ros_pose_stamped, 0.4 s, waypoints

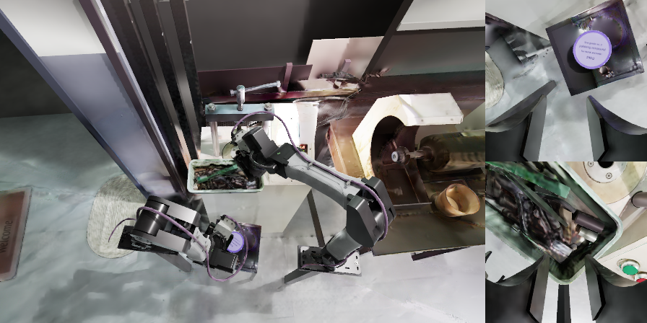R 252 -12 117, 36 42 -83, 77 -64 2, 41. L 46 89 -102, 63 -16 -76, -38 -91 -13, 45. Camera -165 -10 936, 48 3 -88, 11 -99 2
right_pose: {position: {x: 0.2522, y: -0.0121, z: 0.1173}, orientation: {x: -0.865, y: -0.411, z: -0.266, w: 0.115}}
right_gripper: {position: 0.0412}
left_pose: {position: {x: 0.0455, y: 0.0889, z: -0.1016}, orientation: {x: 0.915, y: -0.207, z: 0.346, w: 0.008}}
left_gripper: {position: 0.0455}

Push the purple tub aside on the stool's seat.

right_pose: {position: {x: 0.2549, y: -0.0258, z: 0.1300}, orientation: {x: -0.901, y: -0.305, z: -0.292, w: 0.095}}
right_gripper: {position: 0.0424}
left_pose: {position: {x: 0.0371, y: 0.0798, z: -0.1573}, orientation: {x: 0.901, y: -0.248, z: 0.354, w: 0.035}}
left_gripper: {position: 0.0445}
